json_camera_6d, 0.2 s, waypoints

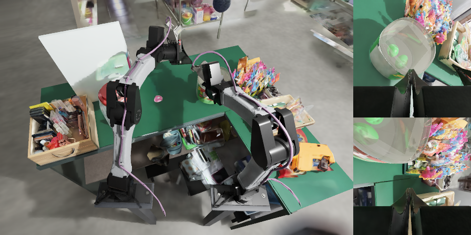R 210 -135 872, 29 -34 90, 67 -60 -44, 0. L 60 -260 887, 85 -17 49, 52 23 -82, 0. Camera 834, -1 -55 -84
{"right": {"position": [0.210, -0.135, 0.872], "rotation": [-0.688, -0.724, -0.053, 0.668, -0.602, -0.438], "gripper": 0.000}, "left": {"position": [0.060, -0.260, 0.887], "rotation": [-0.029, -0.959, -0.282, 0.523, 0.226, -0.822], "gripper": 0.000}}

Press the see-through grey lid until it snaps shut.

{"right": {"position": [0.210, -0.161, 0.879], "rotation": [-0.524, -0.843, -0.125, 0.829, -0.470, -0.303], "gripper": 0.000}, "left": {"position": [0.060, -0.260, 0.886], "rotation": [-0.029, -0.959, -0.283, 0.522, 0.227, -0.822], "gripper": 0.000}}
